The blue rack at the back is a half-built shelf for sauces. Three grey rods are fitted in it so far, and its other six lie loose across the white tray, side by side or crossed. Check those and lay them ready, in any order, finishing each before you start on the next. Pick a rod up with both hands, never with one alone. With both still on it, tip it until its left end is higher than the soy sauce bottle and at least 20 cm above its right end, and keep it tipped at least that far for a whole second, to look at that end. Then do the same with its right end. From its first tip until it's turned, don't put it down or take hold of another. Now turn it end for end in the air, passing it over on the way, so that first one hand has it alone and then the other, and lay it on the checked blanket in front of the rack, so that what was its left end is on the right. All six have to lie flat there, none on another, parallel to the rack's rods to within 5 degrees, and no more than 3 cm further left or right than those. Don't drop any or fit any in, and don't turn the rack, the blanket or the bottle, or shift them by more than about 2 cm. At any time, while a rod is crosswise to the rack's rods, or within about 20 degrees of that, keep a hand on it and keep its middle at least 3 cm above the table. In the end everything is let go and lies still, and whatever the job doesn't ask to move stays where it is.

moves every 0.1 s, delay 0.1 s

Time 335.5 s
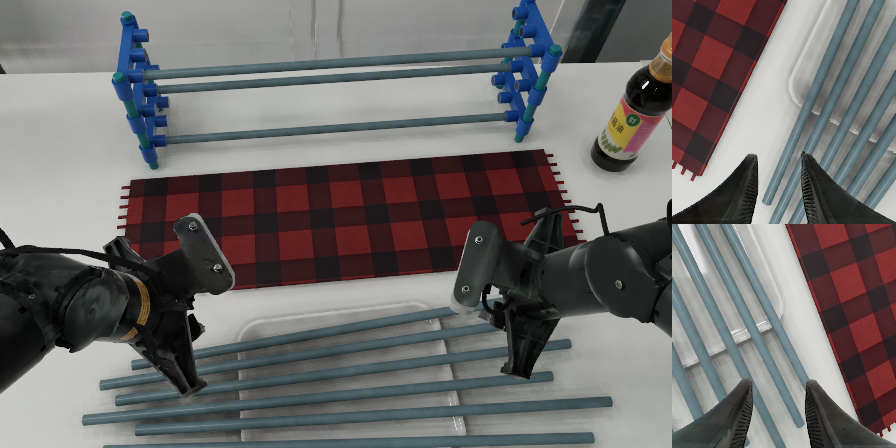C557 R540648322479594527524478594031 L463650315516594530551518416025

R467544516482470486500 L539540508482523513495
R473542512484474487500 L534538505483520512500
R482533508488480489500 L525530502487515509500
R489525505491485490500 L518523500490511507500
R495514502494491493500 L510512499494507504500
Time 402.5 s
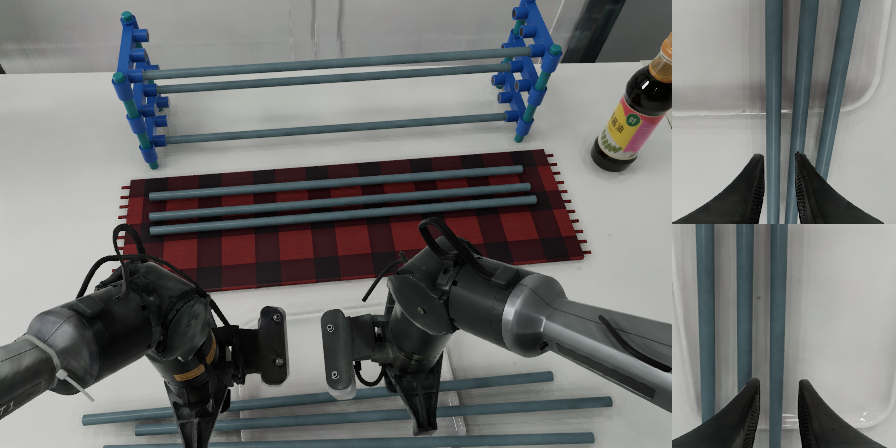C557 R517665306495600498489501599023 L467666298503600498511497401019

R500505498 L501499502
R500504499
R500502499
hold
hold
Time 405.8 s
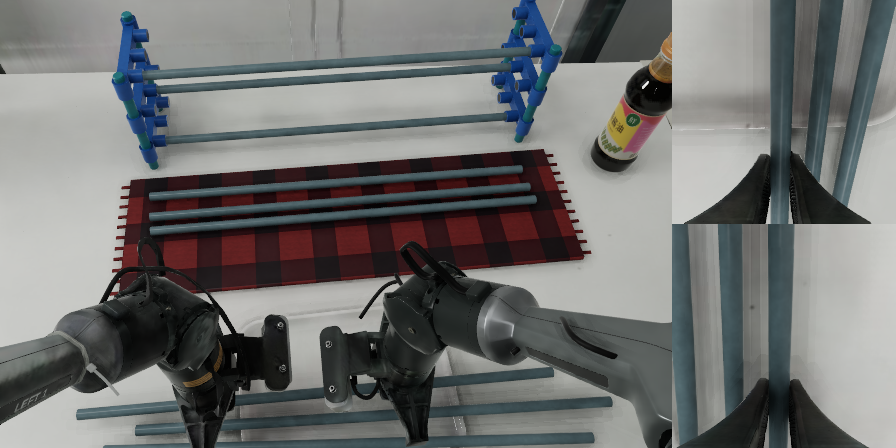C557 R517674306494600499490500599012 L467672300502600501510501401012

R489448543519505508490 L491438548519504507490
R485452551522505510490 L489439556522505509490
R484457555524506512490 L487440560523506511490
R482463559524507514490 L486443564523507513490
R480467561523507516490 L486444565523507515490
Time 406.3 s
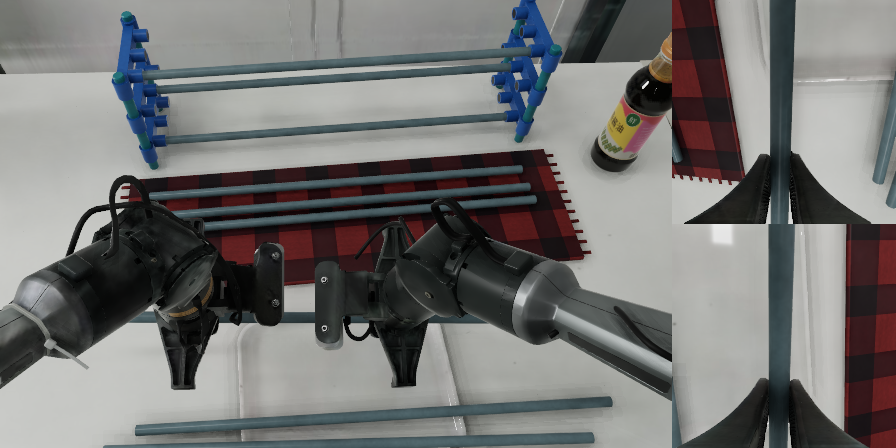C557 R511658322483596523498476597012 L462651319489596524501525403012

R479474563522506518490 L488448566521507516490
R477480564521506519490 L489452567520507518490
R479486555517506518490 L491461558516507517490
R481488546513504516490 L492468547512505515490
R486491528508502511490 L494479528507503509490
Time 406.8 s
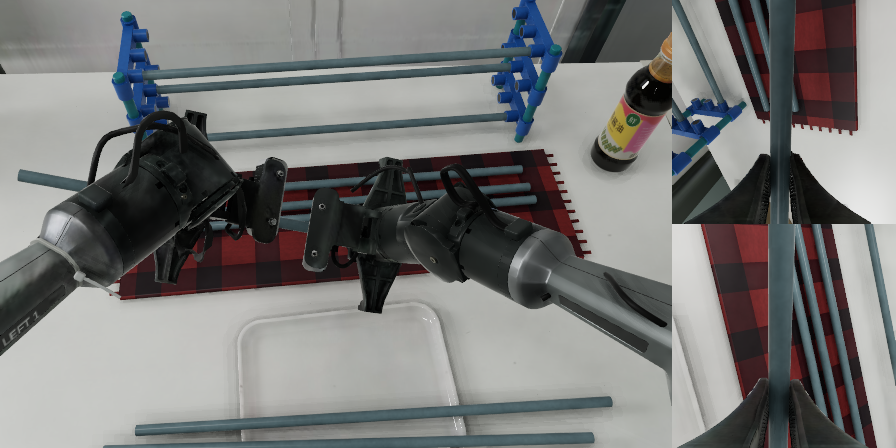C557 R504652345466581547515455588012 L457634343472583548484546413012

R491491515505500506490 L497487515504502505490
R494491507504500503490 L498491508502502502490
R495490506503500502490 L499492506
R496490506503500502490 L499492506
R496490506503500502490 L499493506
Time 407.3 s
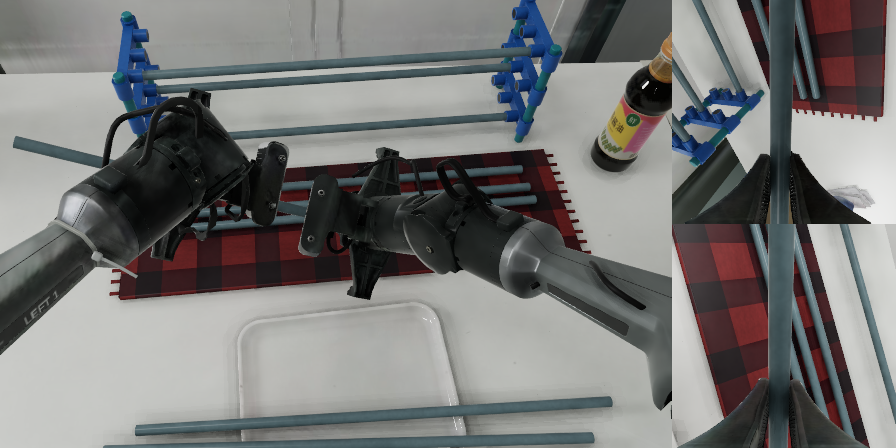C557 R502652349461578550519454587012 L456632348468580551480547414012

R497492505503500502490 L500494505
R497494503 L500497503
R498496502 L500498502
R498497501 L501500500
R498497501
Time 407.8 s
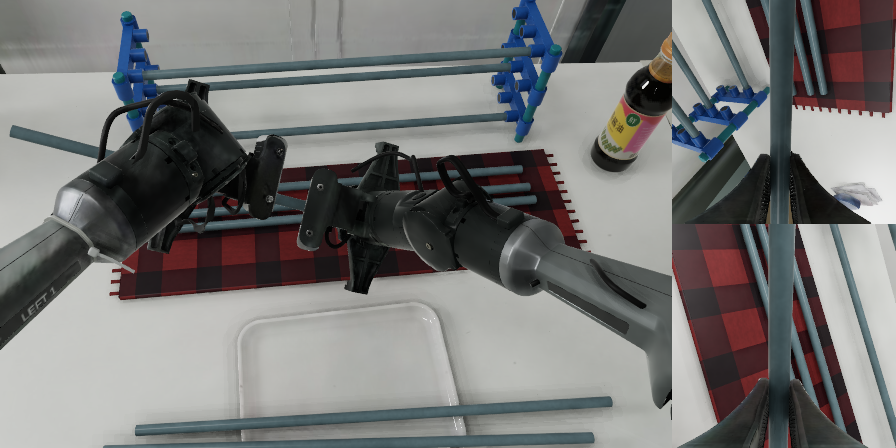C557 R501651350461576551520453586012 L455630349468579553479548415012

R498497500
R499498500
R499498500
R499498500
R499498500
R499498500
R499498500
R499498500
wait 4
R510496500500500494490 L507505500500500495490
R521493499499500489490 L515510500499499489490
R538488498498500481490 L529518499498500481490
R551485497497499474490 L538525498497499475490
R557483497497499470490 L547529498497500471490
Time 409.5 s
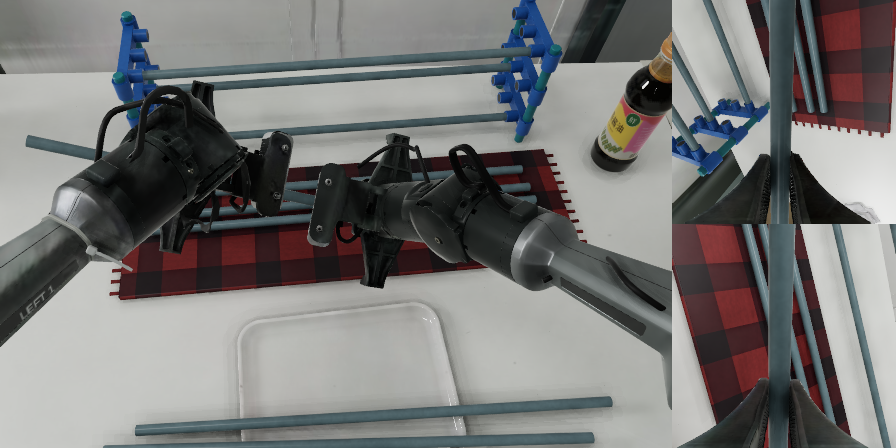C557 R508648351469580552515450585012 L460632349477582553484550415012

R559482497497500469490 L551531499497500470490
R557482497497500469490 L554531499497500469490
R556482497496500468490 L556531498496499469490
R553482497496500468490 L559530497496499469490
R552482497496500469490 L561528497496499469490
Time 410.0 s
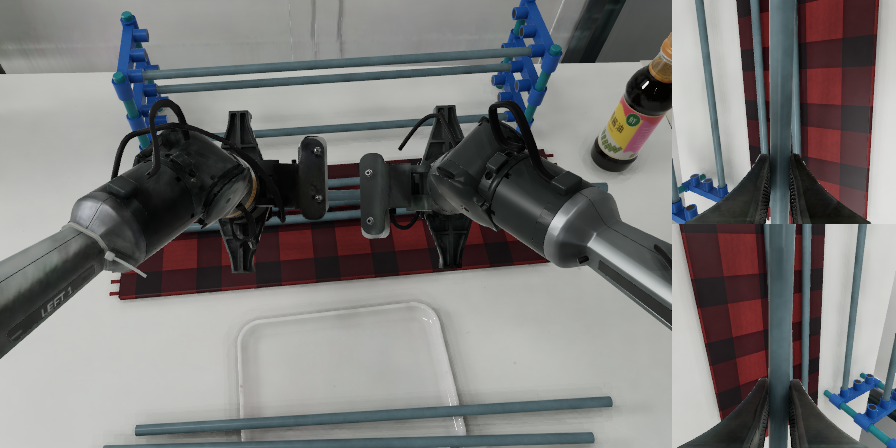C557 R529640352503586551494449586012 L480644350511585551506551414012

R544485496496500473490 L554524496497499474490
R536488496496500477490 L547519496497499478490
R521494496497500486490 L530511496498499486490
R511499496497501493490 L516506497498500493490
R505503496497501497490 L507504497498500497490
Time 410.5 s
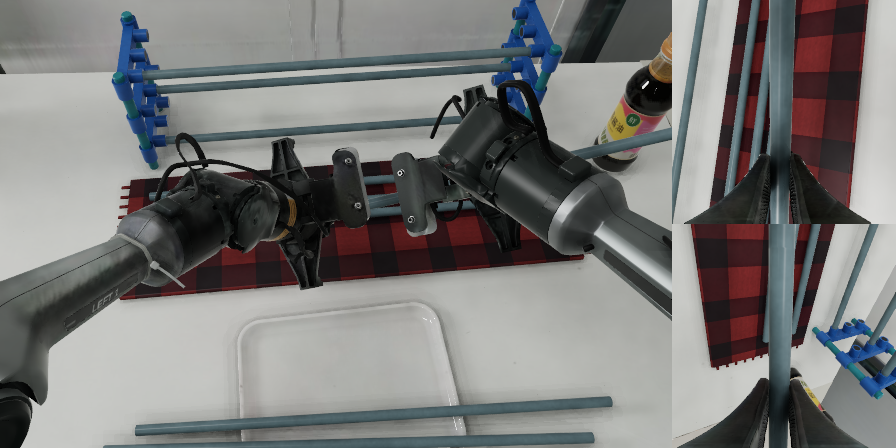C557 R543633352528581551478454586012 L497652350536579551521546414012

R503503496497501498490 L504502497
R502504496497501498490 L503501498
R502504496 L502501498
R502504497 L502501498
R501504497 L502501499
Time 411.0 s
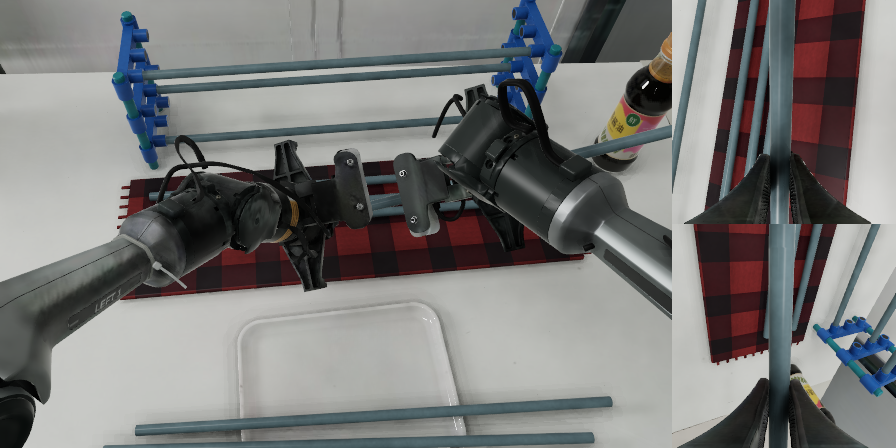C557 R544633352529581550477455586012 L498652350537578550522545413012

R501504497
R501505497
R500504497
R500504498
R500503498
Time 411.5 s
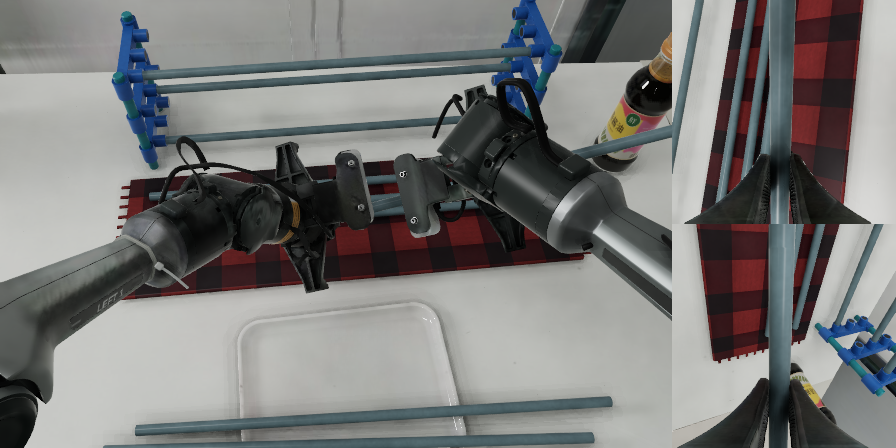C557 R544633352530582550477456587012 L498653350537579549522544413012

R500502499
R500502499
R500502499
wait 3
R500501499500500500521
R500501499500500500521
R498492495504499500526
R500482491508500501512
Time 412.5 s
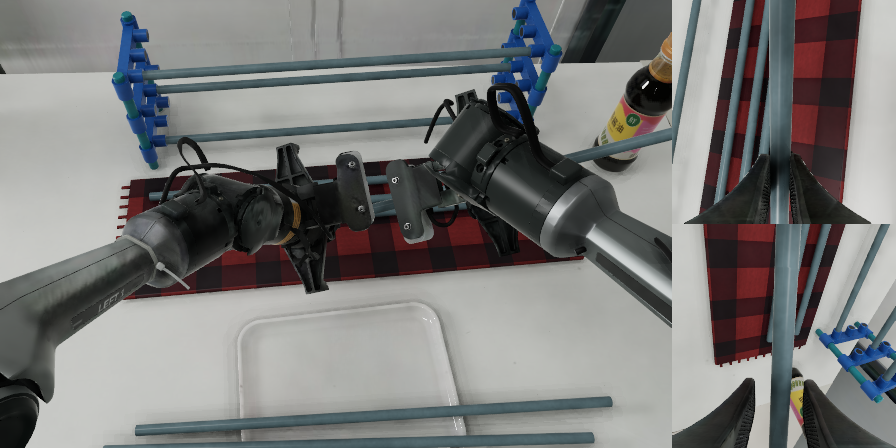C557 R542634351529582549475457587033 L498653350537579549521544413012

R504470487510501505506 L500493494498497497490
R506459485511502509500 L500487487495494495490
R507457483511509519500 L500481478491490492490
R508459480511515527500 L499479471488488490490
R507469482509521532500 L498482470487489490490
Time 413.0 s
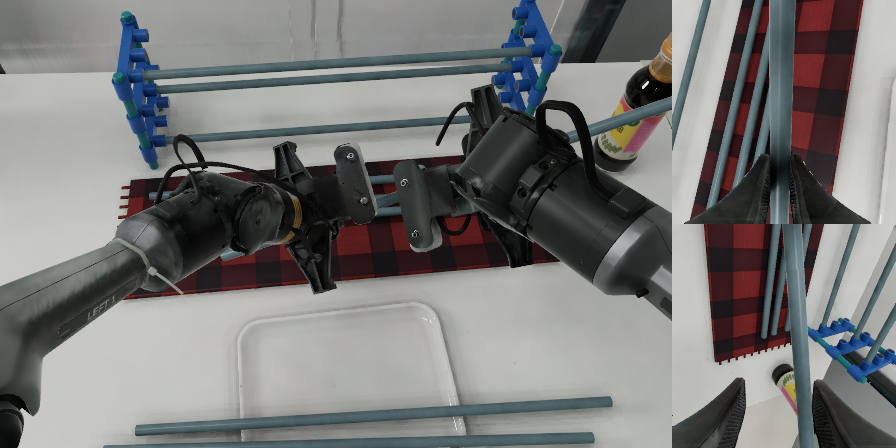C557 R541623344520580556481447583042 L500649347539578548530539413012

R505475487508524534500 L497486471487490491490
R503481492506526534500 L497490473488490492490
R501484494505527534500 L498491474488490492490
R499485496504528534500 L498493475489491492490
R498485497504528534500 L498493476490492492490
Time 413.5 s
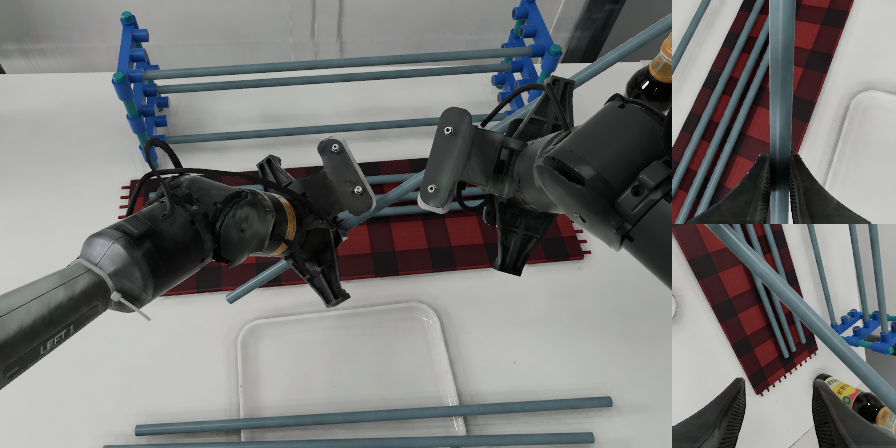C557 R540616338504582556525445579042 L500643338542579544545524414012

R497486499503528534500 L499494476490492492490
R497486500502528533500 L499494476490492493490
R496486501501529533500 L499495476489491493490
R495486502501529533500 L498495475489491493490
R494486503501529533500 L498496475489491492490
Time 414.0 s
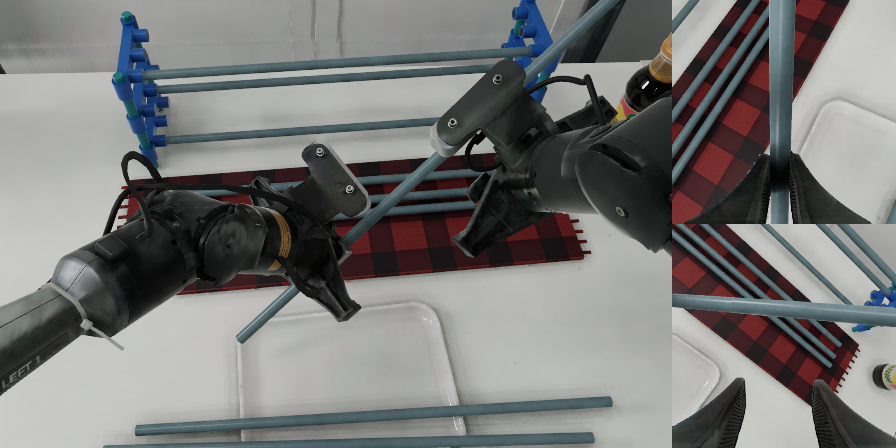C557 R537613336489582556570467563042 L501639331545579541557510418012

R493486503500529533500 L498496474489491492490
R491487503499529533500 L499496474489491491490
R489488503498530533500 L499497473488490491490
R484489501497529533500 L499497470487489490490
R479490499496528533500 L499498467486488488490
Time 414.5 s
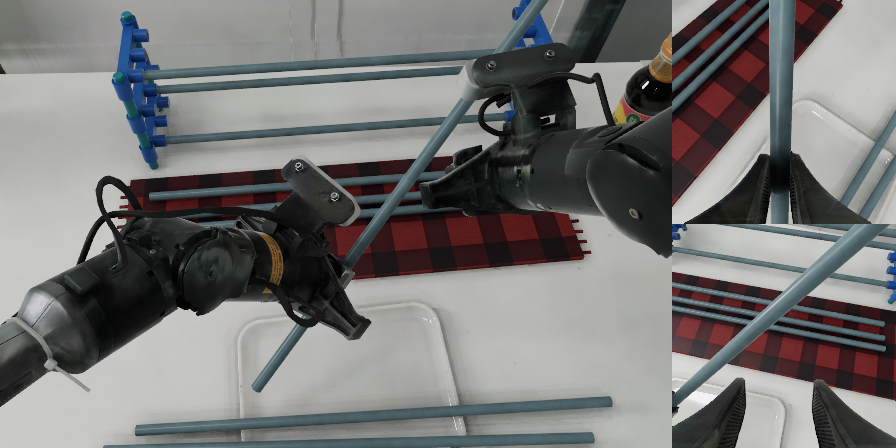C557 R530610336476578558596509527042 L502637321550578537568491427012

R471492495497524529500 L499498465485486487490
R466494491498521525500 L500498464484485486490
R471496491500514517500 L500498472487487488490
R479497494502509510500 L500498479490490490490
R491497500503505505500 L499499488495494494490
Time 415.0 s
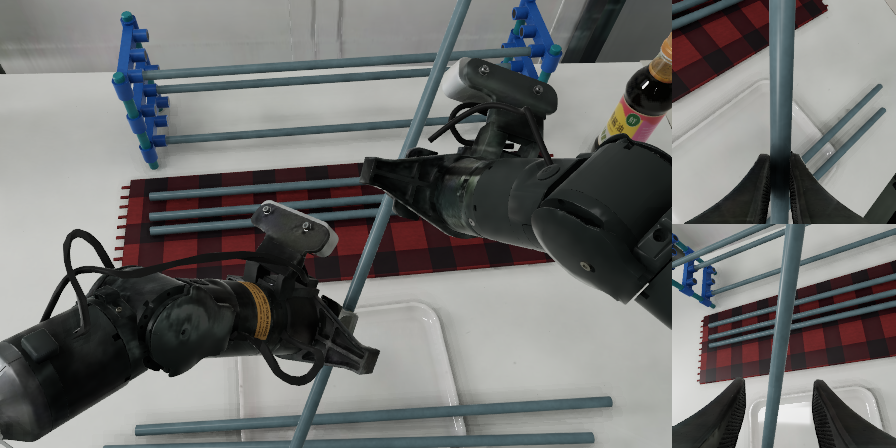C557 R516610330467573560591541501042 L503636309556576532576467445012

R500496504503504502500 L499499494498497497490
R504497506503503501500 L498499497
R505497507502503501500 L498499498
R506497507502503501500 L498500499
R506497507502503501500 L498500499
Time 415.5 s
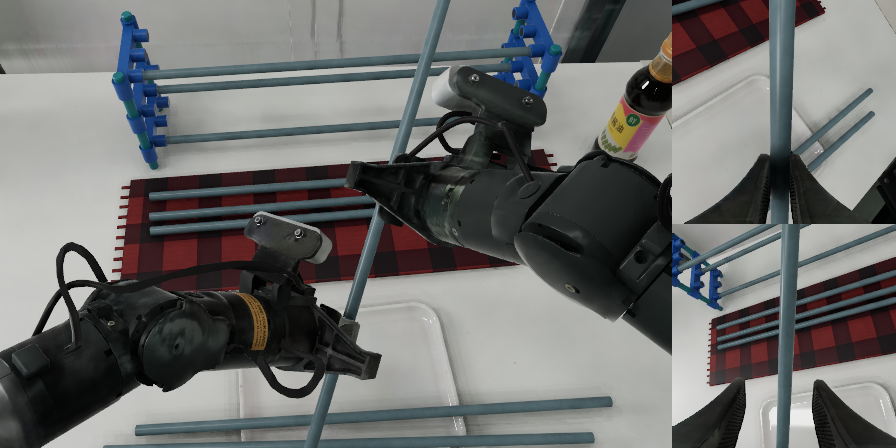C557 R514609329466572561590543499042 L503636307558575532577462449012

R505497505
R504498504
R503499502
R502499501
hold
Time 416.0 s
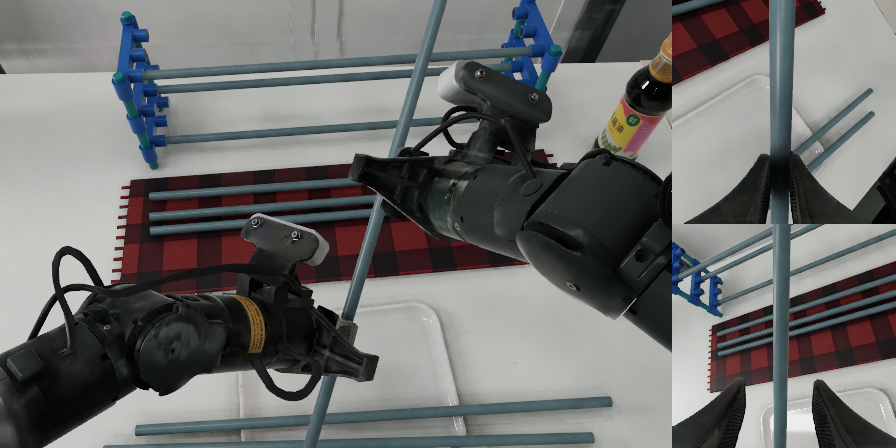C557 R515609331467571563590544498042 L503636306558575532577462449012

hold
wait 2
R496507507
R493515514
R491520518500499500492
R491522518500500499492
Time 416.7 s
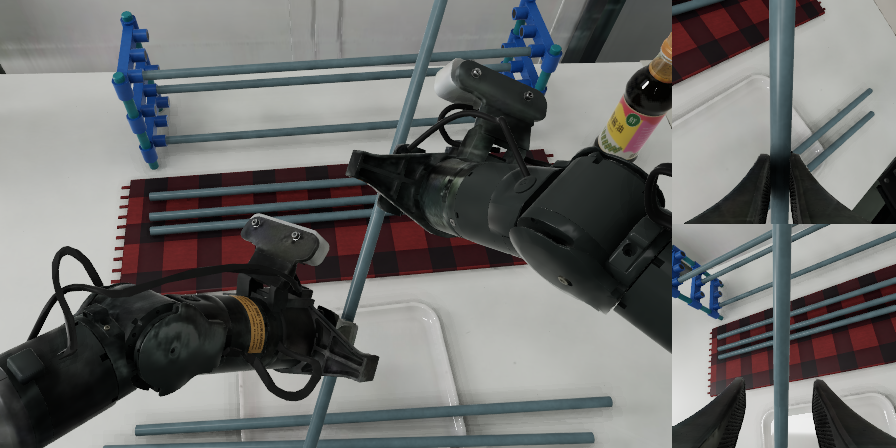C557 R514610332467570563589545498042 L503636306558575532577462449012

R493516513500499499489
R494511509500499499493
R497506505500500499491
R498504503499500499494
R499503501
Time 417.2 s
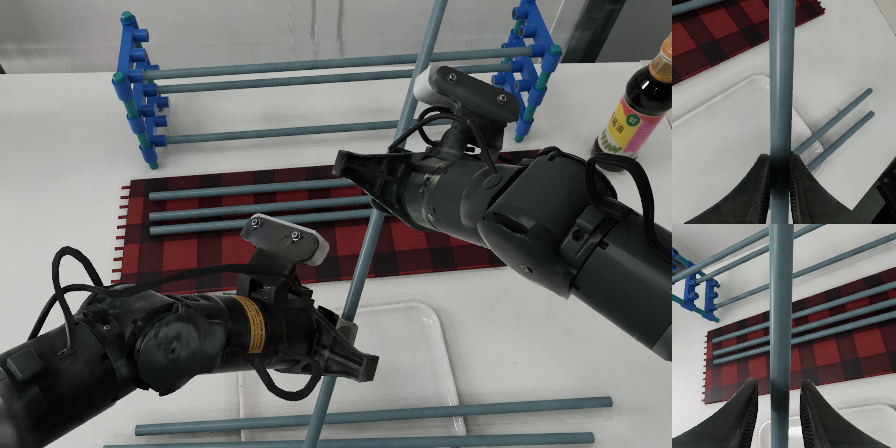C557 R512616337467570563590544498024 L503636306558575532577462449012

R499502501
R499502501
R499502501
R499501501500500500477
R499500500500500500477
R499499500500500500489
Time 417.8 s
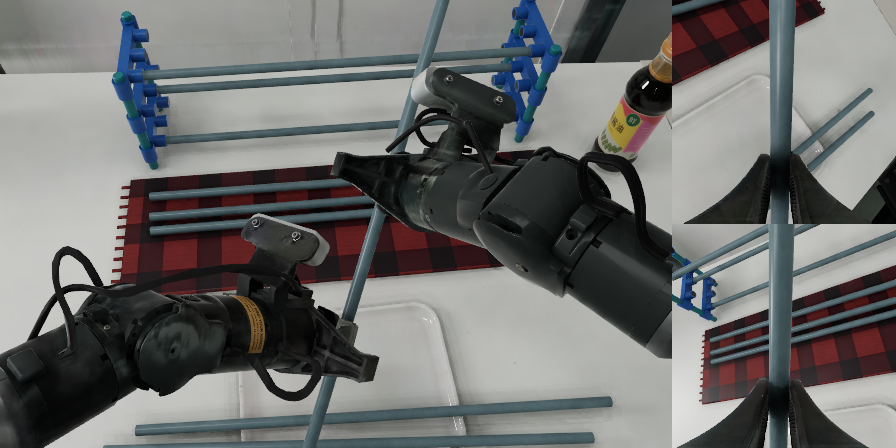C557 R512617337467571563590544498012 L503636306558575532577462449012

R499499500500500500489
R499499500500500500489
L500500499500500500521
L500500499500500500521
L493492496500499500524
L486486492500500500511
R498497502501494496490 L482487492499500501505
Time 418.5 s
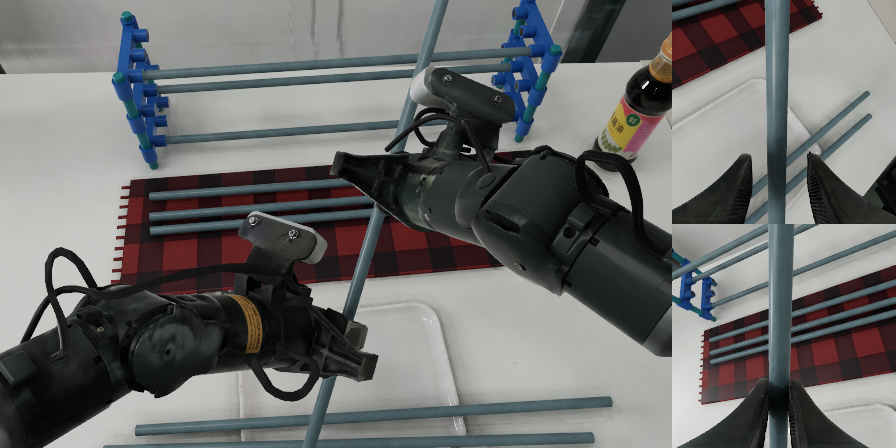C557 R512617338468571563590543498012 L502633306559573534577462448037

R497495505502489491490 L480493492498500503500
R495495509502481483490 L474500493498502505500
R494497512503475478490 L469502492499503507500
R493503514503472475490 L466507491501506509500
R492508514503470475490 L467509489501508511500
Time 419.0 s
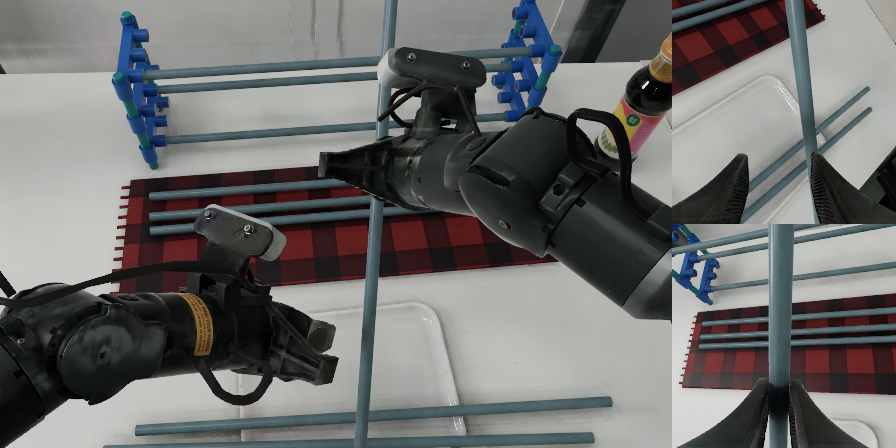C557 R509615341468574559595526519012 L493629304557574534577465447040

R492514515502470475490 L466514489502511513500
R492517515502469475490 L466517489502512515500
R491522515502469475490 L465522489503515517500
R491526516502469476490 L465525489503517518500
R491531516502468477490 L464528488502519519500
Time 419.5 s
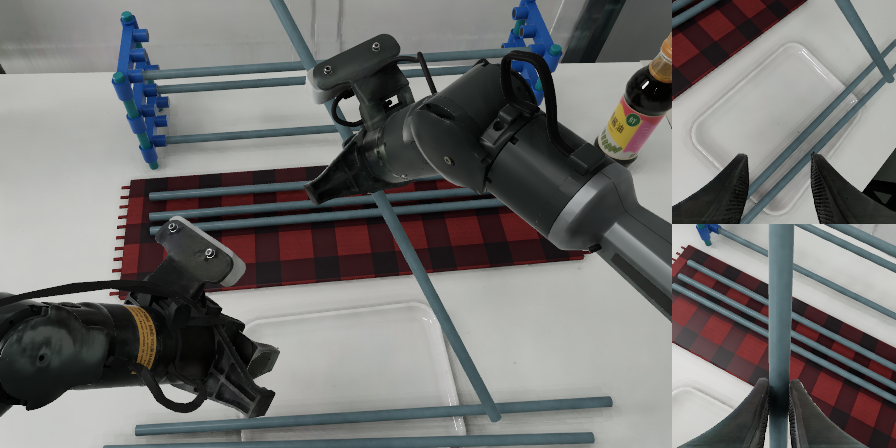C557 R505620347472582550584495554012 L482632301551581531574478437040

R491535517502468477490 L463529487502521520500
R491540517501468477490 L463531486501524521500
R491544518501468477490 L462533486500526521500
R490551518500468478490 L462535485498528521490
R491556518499467478490 L462538484495530522490
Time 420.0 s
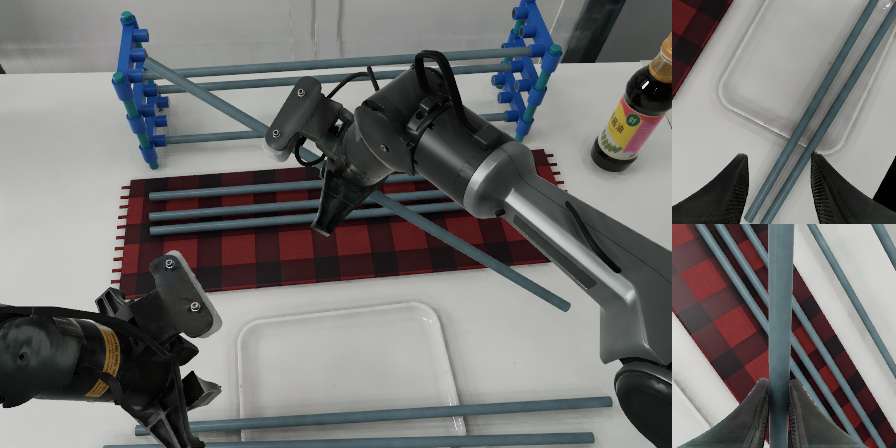C557 R500638355480589540542470586012 L467643297535591522553500415038

R491564518497468479490 L465542484493532521487
R491569518496469479490 L467543485491533520491
R494565513493476485490 L479541490491527515495
R497559508491482489490 L490537496492520512500
R499543503493490494490 L496525498494511507500
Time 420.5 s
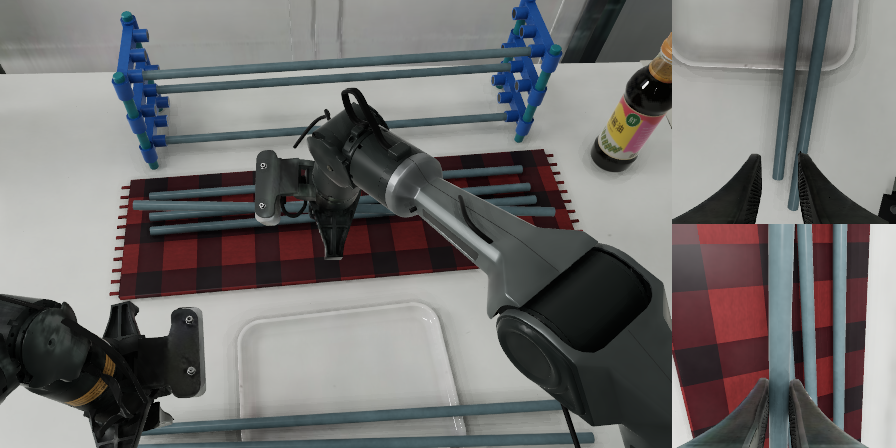C557 R496664361489595530499469595012 L456656293520598507516503401023

R500531501496496498490 L498514498496505504500
R500518500 L498508496497503503500
R499511501 L498506495497502502500
R500506501 L497506495497501502500
R501504499 L497506495497501502500
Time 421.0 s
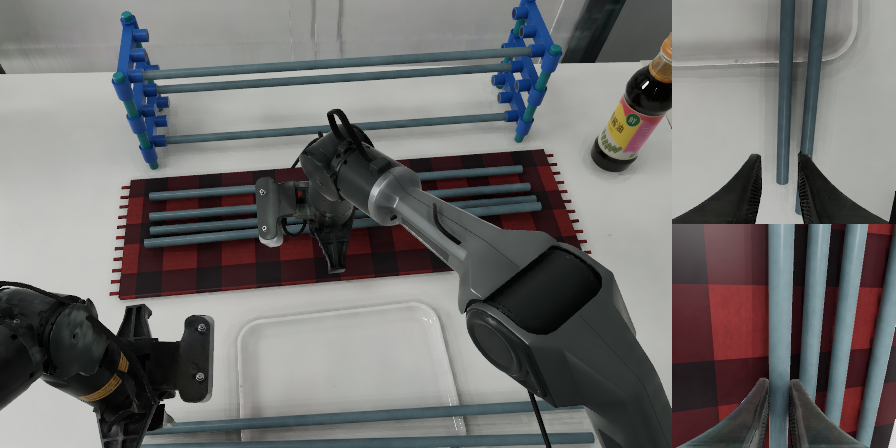C557 R496677362493597525488475596012 L455661293516599502508501400023

R501503498 L497505496497501502500
R502503498 L498503497
R501502499 L499501498
R501502499
hold
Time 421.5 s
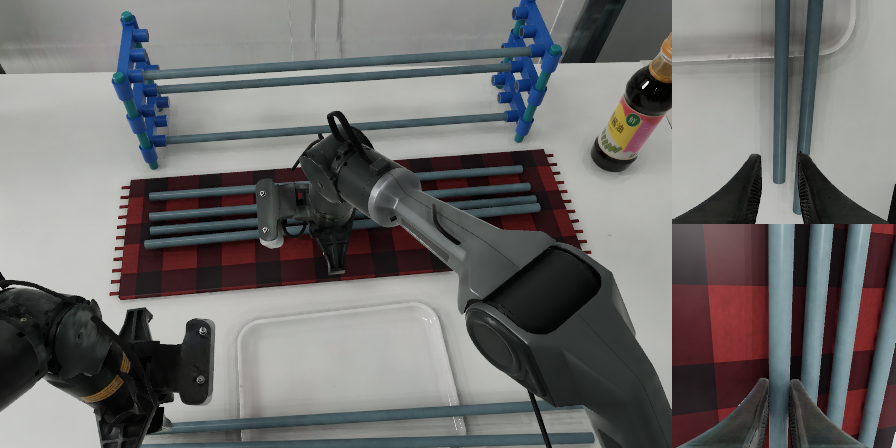C557 R496677362493597524488475596012 L455662293514599500508499400023

hold
hold
hold
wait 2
R500499500500500500514
R500498500500500500511
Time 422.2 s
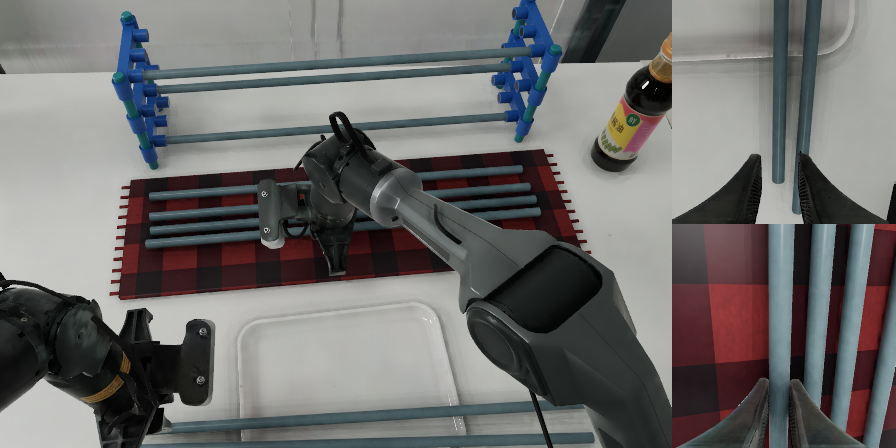C557 R496678362492597524489475596013 L455662293514599500507499400023

R500493499500500500510
R501488498
R506472494
R511458490500499501500
R525452476497500500500
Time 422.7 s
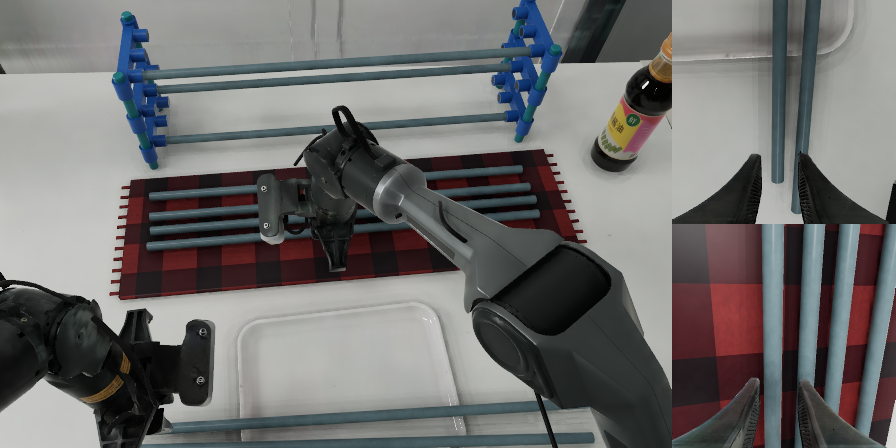C557 R497673361491596525489474596023 L455662292514599500507499400023

R536452463495500499500 L501500500
R545465449492500498500 L508500501
R547476441490500498500 L514500502500500502500
R546489435489500498500 L525501503500499504500
R543497432489500498500 L533501504501498505500
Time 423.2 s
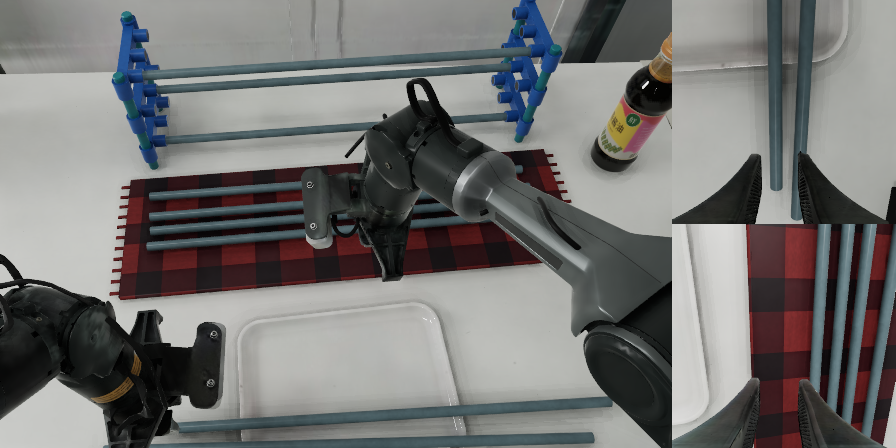C557 R513656345492598518490481598023 L458662292513599499505498400023

R539505430489500499500 L540502505501497505500
R536510430490501499500 L544502506501497505500
R531516430491501500500 L546504505501497504500
R528520431492501500500 L545506504501497503500
R518522440494501500500 L535507502501497502500
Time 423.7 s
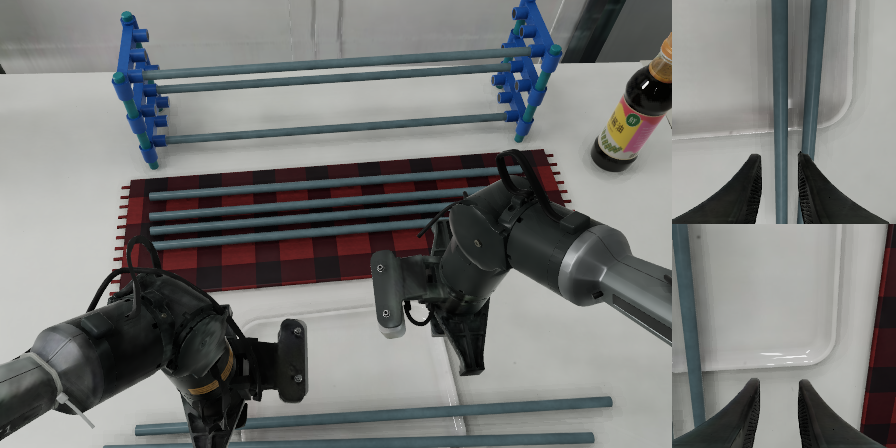C557 R530659317495600503491496600023 L475664294505600499505499400023

R509522450495501500500 L527506501
R499518466 L516504501
R493514477 L511502502
R493508488 L506500503
R496504494 L504499503
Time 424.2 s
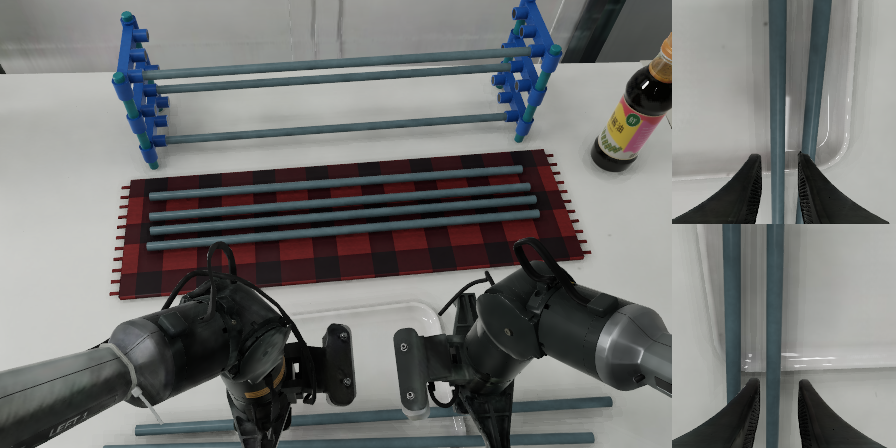C557 R534666300495600498492502600023 L483667294502600498506498400023

R498501497 L503498503
R499501497 L503499503
R499501497 L503499503
R499500497 L503498503
R500500498 L502499502
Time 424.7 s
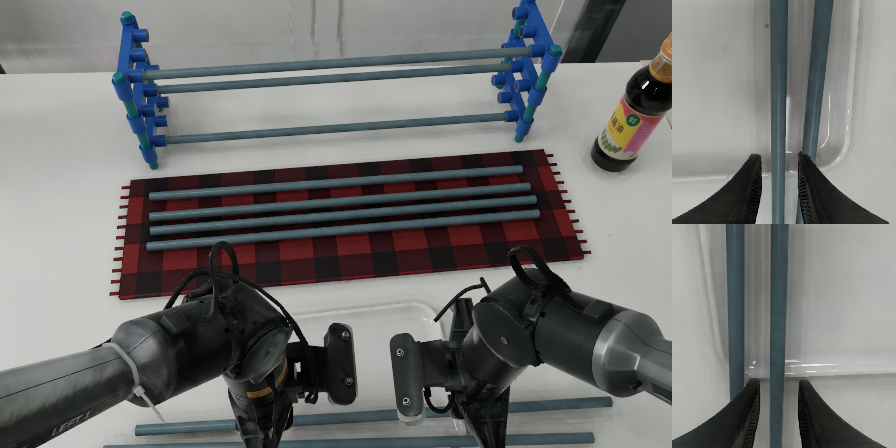C557 R534667300495600498492501600023 L483667294502600498507498400023

L502499502
L501499501
hold
R500511499 L500511501
R499523500 L499522500
R498529501 L498529499
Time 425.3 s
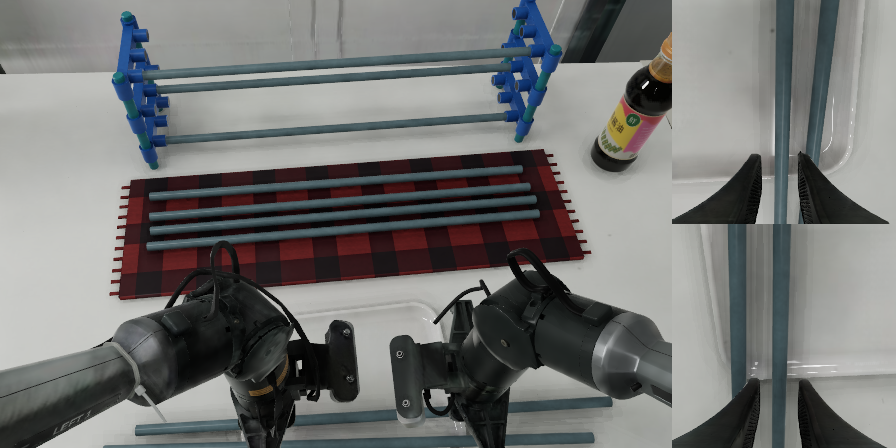C557 R534668299494600498493501600023 L484667295504600500507500400023

R498531502 L496532496
R499524502 L496525496
R500518501 L497518496
R500511501 L497510496
R500507500 L497506496
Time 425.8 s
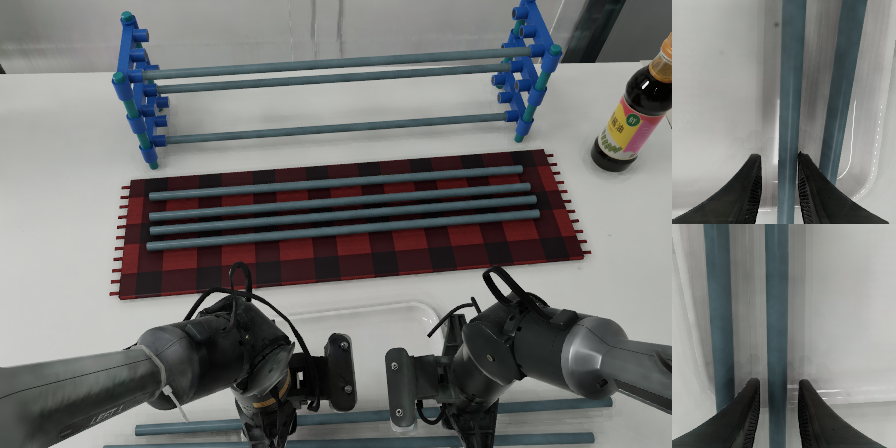C557 R533677299494600499494501600023 L484676296503600501508501400023

R500505500 L497505495
R501505500 L497504495
R501504500 L496504495
R501504500 L497503496
R501503500 L498502497
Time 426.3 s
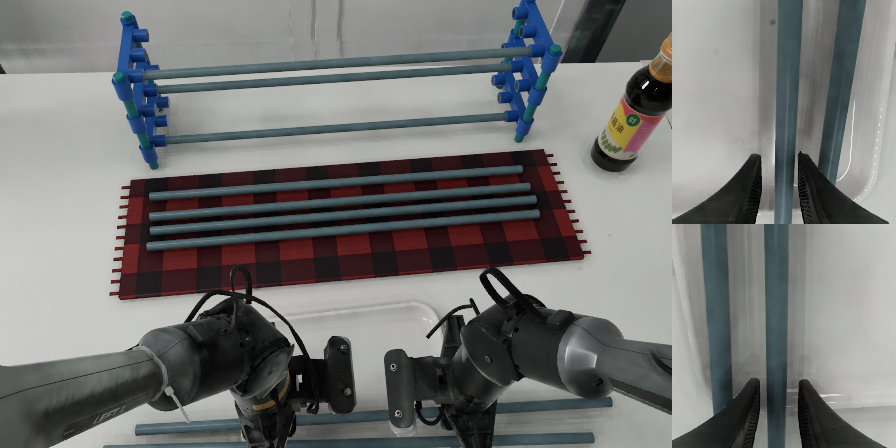C557 R533678299494600498494501600023 L483677295503600500508500400023

R500502500499499499476 L499501499499500501478
R500501500500499499476 L500500500500500500478
R500500500500500500489 L500500500500500500490
R500500501500500500489 L500500500500500500490
R500500501500500500489 L500500500500500500490
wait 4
R499491502 L499491502
R498482503501500500490 L498481503501500501490
R492466514506501502490 L493464514506501502490
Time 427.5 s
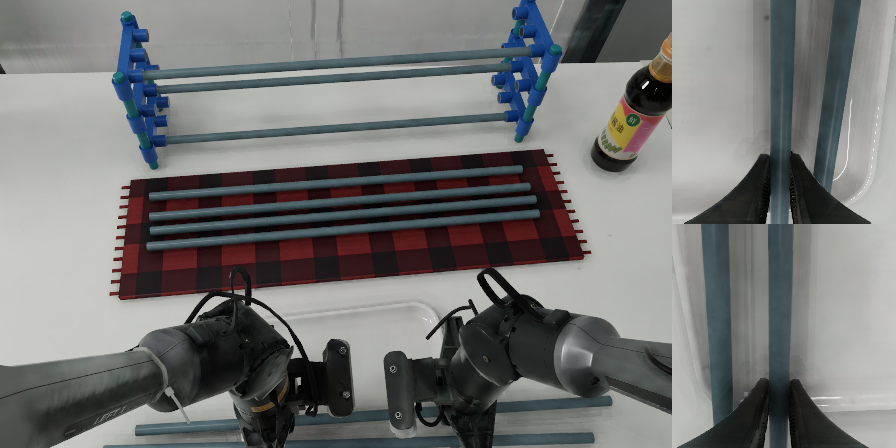C557 R533678299495600498493502600012 L483677295503600499507499400012

R487453523511502503490 L488449526510502503490
R480448538517503506490 L481440542516503506490
R474449547520504508490 L476437552519504507490
R470455554522505510490 L472439560522505510490
R467458558523505512490 L470441564523505511490
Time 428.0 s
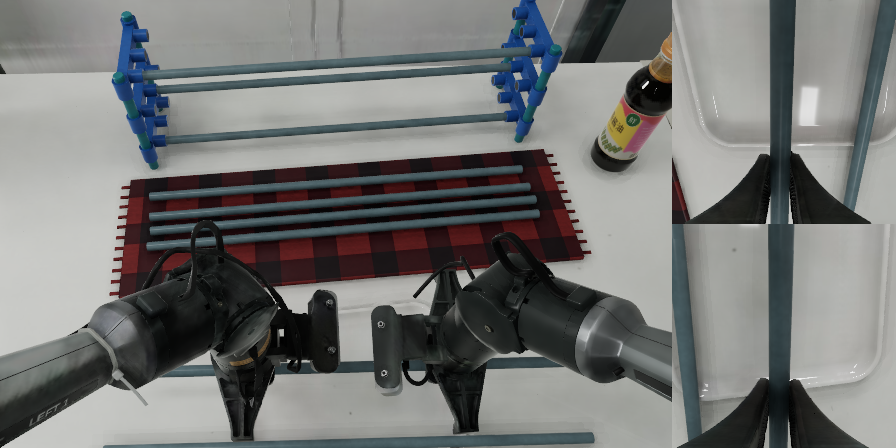C557 R527663311489599512496487599012 L476660307496599514504514401012

R463464562523505514490 L468443567523505513490
R460469565523505516490 L467446568522506514490
R458474569522505518490 L466448570521506517490
R458478572521505520490 L468450572520506518490
R462482563518504518490 L474458563516505517490
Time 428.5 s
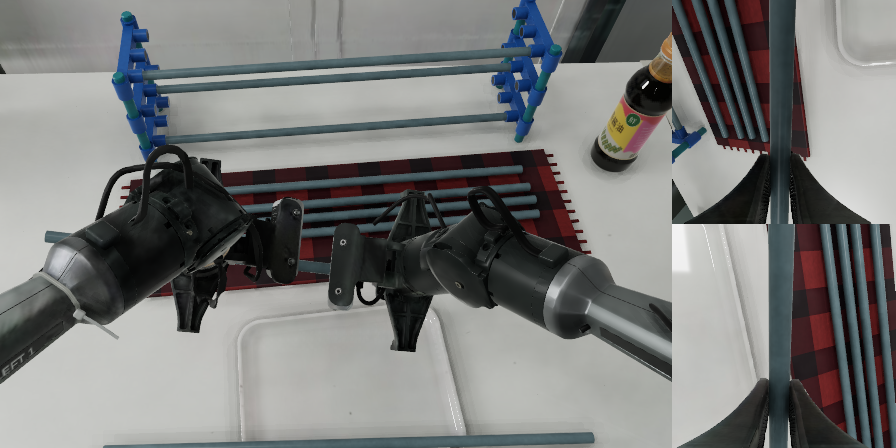C557 R511653334473588539509462592012 L462640333479589540490539409012

R467486553514503516490 L479465552513504515490
R479489533509501511490 L487476531508503510490
R488490518506500506490 L493485515504501505490
R494489507504499503490 L498490506503501502490
R496489505504499502490 L499491505
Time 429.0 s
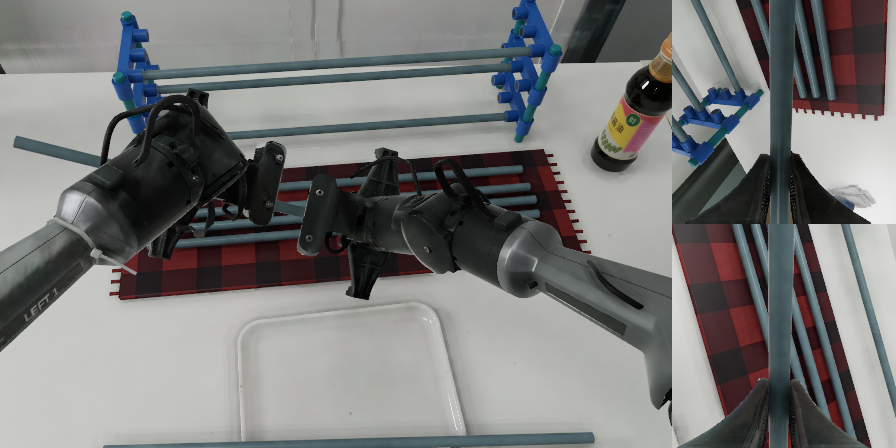C557 R501653349462578550520454587012 L455632348468580551480546414012

R496489505504499502490 L499491504
R496489505504499502490 L500491504
R497489504504499502490 L500492504
R497491503503499501490 L500494503
R498493502 L500496501
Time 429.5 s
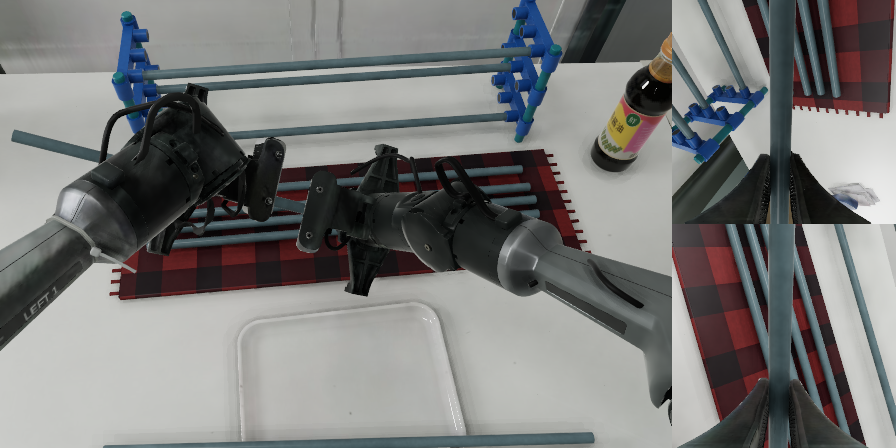C557 R501652350461577551520453586012 L455631349467579552479548415012

R499494501
R499495500
R499496500
R499496500
R499496500
R499497500
R499498500
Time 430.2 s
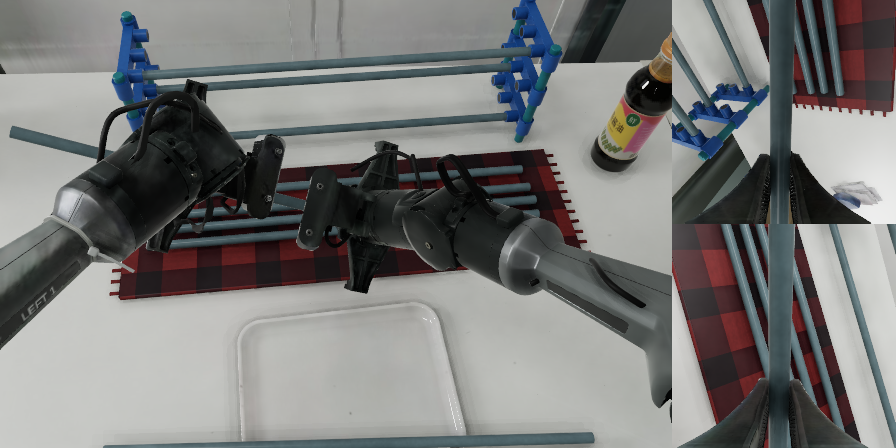C557 R501651350461576551520453586012 L455630349467578553479548415012

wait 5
R510497499500500495490 L508507500499500495490
R521494499499500490490 L515511500498500490490
R538489499498500481490 L529519500498500481490
R550486499498500475490 L539526499497500475490
R556484498498500471490 L547531499497500471490
